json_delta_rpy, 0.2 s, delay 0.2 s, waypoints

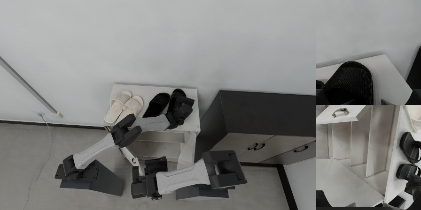R 62 -92 90, 66 5 -75, 74 8 67, 49. L 433 -199 32, 92 -25 -29, -27 -96 -5, 47. Camera -112 -47 908, 52 1 -85, 5 -100 2

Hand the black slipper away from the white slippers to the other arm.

{"right": {"position": {"x": -0.2, "y": 0.2, "z": -0.4}, "rotation": {"roll": 0.0, "pitch": -0.2, "yaw": 0.1}, "grip": 0.65}, "left": {"position": {"x": -1.1, "y": -2.6, "z": -2.7}, "rotation": {"roll": 0.4, "pitch": 0.8, "yaw": -1.6}}}
